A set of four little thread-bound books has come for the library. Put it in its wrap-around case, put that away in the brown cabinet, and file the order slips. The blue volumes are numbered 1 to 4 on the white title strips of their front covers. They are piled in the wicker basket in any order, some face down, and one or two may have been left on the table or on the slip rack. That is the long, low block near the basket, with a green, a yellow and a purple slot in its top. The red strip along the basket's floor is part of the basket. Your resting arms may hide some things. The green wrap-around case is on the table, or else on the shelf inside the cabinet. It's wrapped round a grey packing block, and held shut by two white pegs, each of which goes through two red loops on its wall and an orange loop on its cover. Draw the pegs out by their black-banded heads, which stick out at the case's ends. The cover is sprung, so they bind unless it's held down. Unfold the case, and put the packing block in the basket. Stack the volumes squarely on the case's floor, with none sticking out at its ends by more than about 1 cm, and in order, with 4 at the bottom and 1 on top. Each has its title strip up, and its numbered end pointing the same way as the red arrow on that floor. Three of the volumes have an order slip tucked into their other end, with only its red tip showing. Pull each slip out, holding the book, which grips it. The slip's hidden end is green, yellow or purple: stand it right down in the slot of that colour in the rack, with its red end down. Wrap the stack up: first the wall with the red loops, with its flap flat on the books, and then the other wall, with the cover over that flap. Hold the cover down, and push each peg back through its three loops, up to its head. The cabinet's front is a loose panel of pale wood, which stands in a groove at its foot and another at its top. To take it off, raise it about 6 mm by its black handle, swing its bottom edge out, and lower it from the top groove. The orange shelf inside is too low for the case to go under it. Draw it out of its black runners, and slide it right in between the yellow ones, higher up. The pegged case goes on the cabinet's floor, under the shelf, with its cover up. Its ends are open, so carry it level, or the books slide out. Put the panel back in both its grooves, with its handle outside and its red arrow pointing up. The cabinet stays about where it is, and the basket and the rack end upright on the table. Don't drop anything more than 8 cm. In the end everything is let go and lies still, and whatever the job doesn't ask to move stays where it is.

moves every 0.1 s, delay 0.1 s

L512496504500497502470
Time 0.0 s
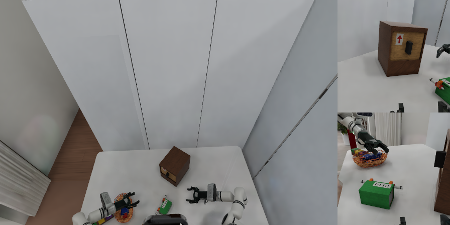C547 R523801347414548520521497598061e568737293 L440797343578539549558486419060e418741279

L523491509500495503470
L536489508501495502480
L536489509501494502495
L532487510502491502500e500507430
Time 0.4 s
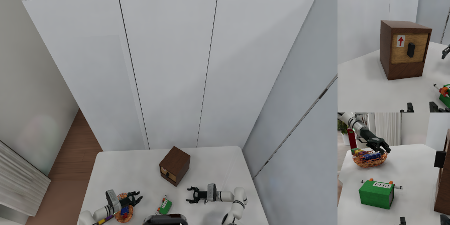C547 R523801347414548520521497598061e568737293 L449794347572544554563491423031e427744270

L532486509501490501500e500501442
L528488509501491502500
L521492510501491504500
L524491510501492504500
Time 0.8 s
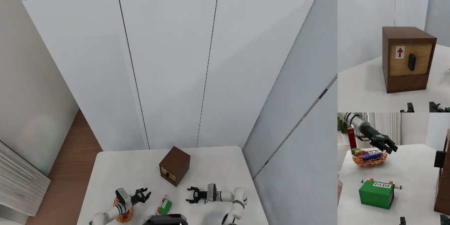C547 R523801347414548520521497598061e568737293 L463789352564545562572494431030e428745252

L524491510501493504500
L520493511501494504500
L519494511501494504500
L518495511501495504500e496499498
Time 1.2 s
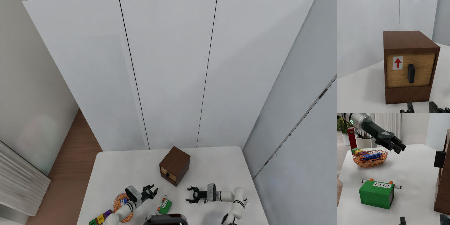C547 R523801347414548520521497598061e568737293 L473786356556547568578497437030e429745247

L518495511501496504500e495500502
L514501513501497503500
L513505516
L507506510e496502511
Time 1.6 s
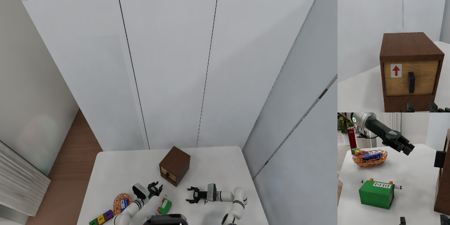C547 R523801347414548520521497598061e568737293 L479786361552549570581499441030e428745248

L504500504
hold
hold
hold
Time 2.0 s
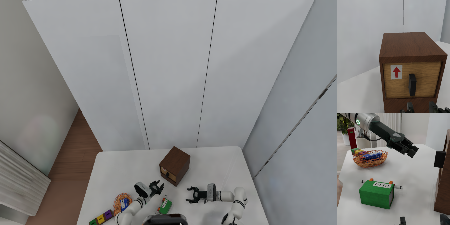C547 R523801347414548520521497598061e568737293 L480786362552548570581500441030e428745252

L505501508
L511502516
L520502527501501500500
L525502533
L520501527
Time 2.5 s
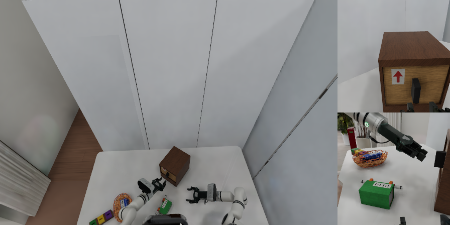C547 R523801347414548520521497598061e568737293 L486789370552549570581498441030e427746260

L514500518
L509504512e493498517
L509505511e492497517
L504503507502501501470
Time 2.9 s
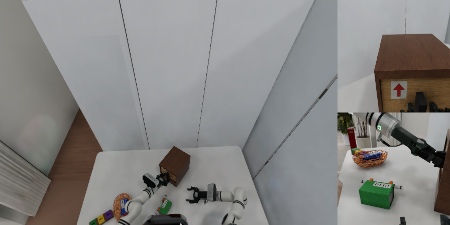C547 R523801347414548520521497598061e568737293 L491790376552548570580499441030e426745268

L501500503502501500470
L500500500500500500482
L500500500500500500489
L500500500500500500489
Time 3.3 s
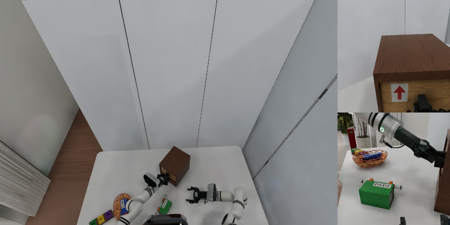C547 R523801347414548520521497598061e568737293 L492790377553548570580500440012e425745270

L500500500500500500489
hold
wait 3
L500498500
L500497500
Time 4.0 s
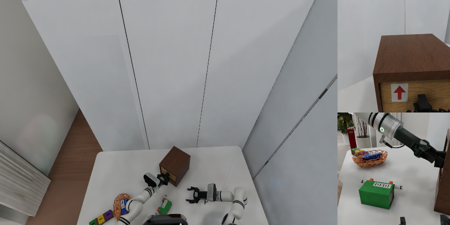C547 R523801347414548520521497598061e568737293 L491790377553548570580500440012e426745270

L500495500499499501490
L500495501
L501496500e490497506
Le484496508
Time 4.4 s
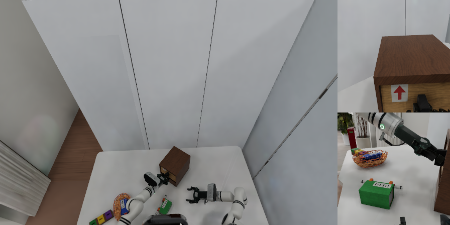C547 R523801347414548520521497598061e568737293 L491789377551549570581498442012e426745270

L499498500499501504490
L498498499496501504490
L500497498494501504490e495496513
L499497498494500504490e492495516
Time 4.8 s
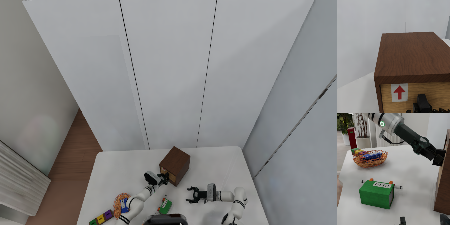C547 R523801347414548520521497598061e568737293 L491789376550555567581498441012e424744274

L498498498495501506490
L499498498495501505490
L500497500498501503490
L501497501e494497507
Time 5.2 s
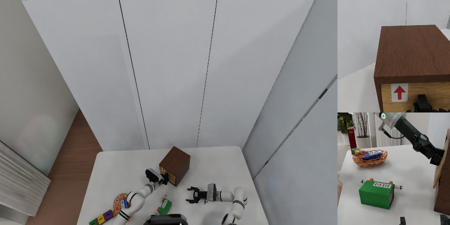C547 R523801347414548520521497598061e568737293 L490789375546563563581500441012e422743278

Le493497504
L500498501
L501498501
hold
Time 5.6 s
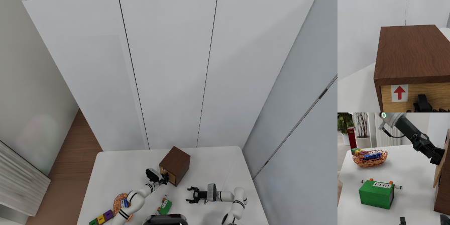C547 R523801347414548520521497598061e568737293 L490789375546563563580500440012e421742280

hold
hold
hold
hold
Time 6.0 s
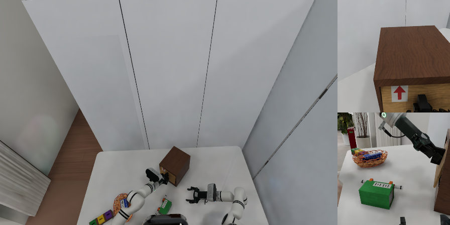C547 R523801347414548520521497598061e568737293 L490788375546562563580500440012e421742280

L500504499
L499508499
L498512498
L498512497e490496504
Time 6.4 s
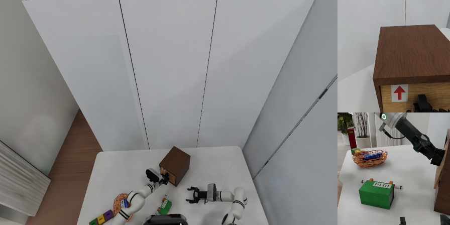C547 R523801347414548520521497598061e568737293 L490790375546562563580501440012e420742280

L498509497e487495505
L496506498
L494502494
L491502488
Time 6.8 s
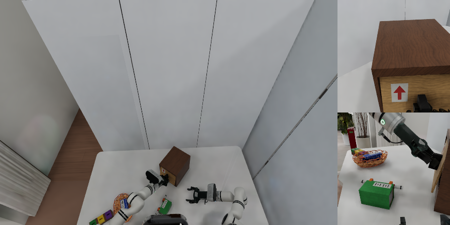C547 R523801347414548520521497598061e568737293 L489792374547562563580500440012e417741279

L486502482
L482502479e480498483
L474499484504507513490e475491496
L468496491509515526490
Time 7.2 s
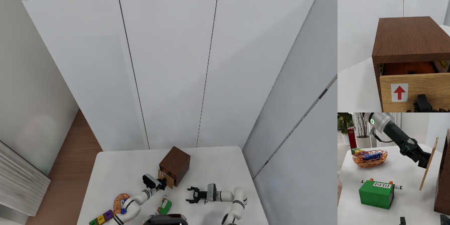C547 R523801347414548520521497598061e568737293 L483792366545564562577506437012e411739277

L470494504511521535490
L473496512512525539490
L476495518511528539490
L476498518509528539490e497471543
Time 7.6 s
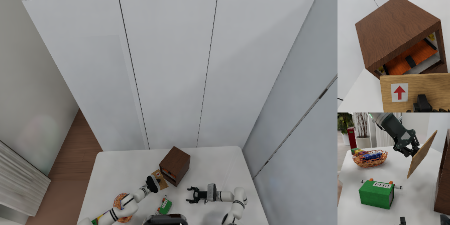C547 R523801347414548520521497598061e568737293 L473791369531574560536549421012e404730289

L475503518507529539490e503471540
L477507515505529538490
L476510517502531537490
L476511518501531536490
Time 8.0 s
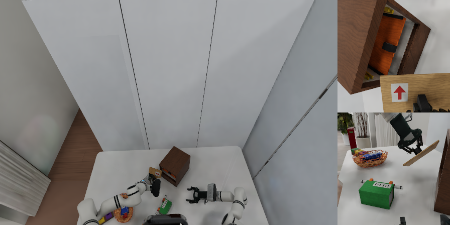C547 R523801347414548520521497598061e568737293 L463795374513582555467556424012e406718305

L476514518499531535490
L479518517496533535490
L480522517494533534490e533490518
L483525515493533532490e538500512
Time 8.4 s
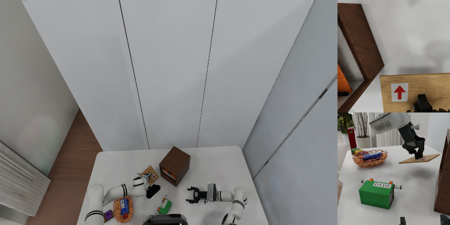C547 R523801347414548520521497598061e568737293 L452803382493586550414521453012e415710315

L491532507494521520490
L498533504497510509490
L504526499498504503490
L503518497
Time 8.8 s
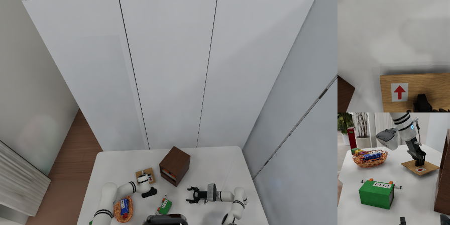C547 R523801347414548520521497598061e568737293 L448814384486587547404500471012e426712316

L503508498499500500519
L500503498500500500519
L499501499500500500516
L499501499
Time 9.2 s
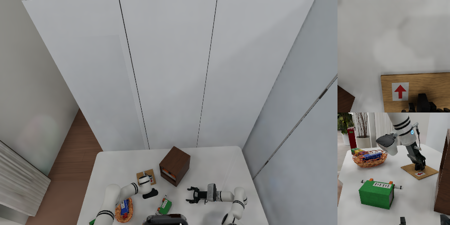C547 R523801347414548520521497598061e568737293 L450816384486587547404500472029e428714315

L498501499
L498501499
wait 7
L501496498
L501491496
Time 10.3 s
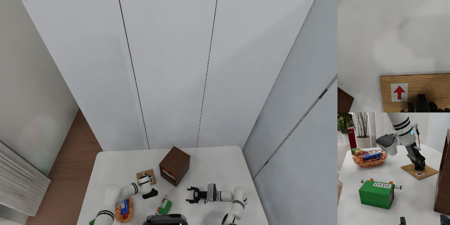C547 R523801347414548520521497598061e568737293 L449816383486587547404500471030e427714316

L502488495
L500488496
L501488496
L501488496501499499500
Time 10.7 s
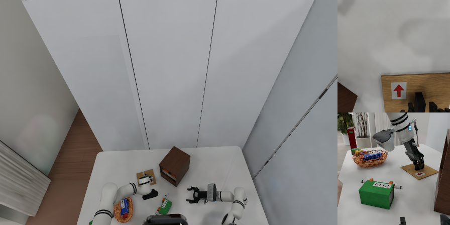C547 R523801347414548520521497598061e568737293 L450812381486587547404500472030e424712316

L502487496e490498499
L502487496501499499500
L508483492507487485494
L515477490513476471494
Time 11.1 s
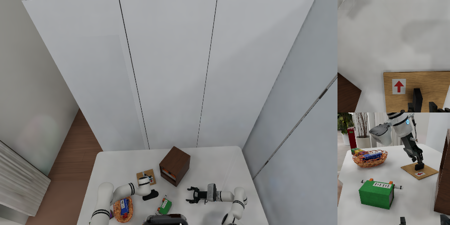C547 R523801347414548520521497598061e568737293 L453806378491586550408512463028e418712314

L512478489513474467500
L509481490512474467500
L507489491507482475500
L505495493503490484500
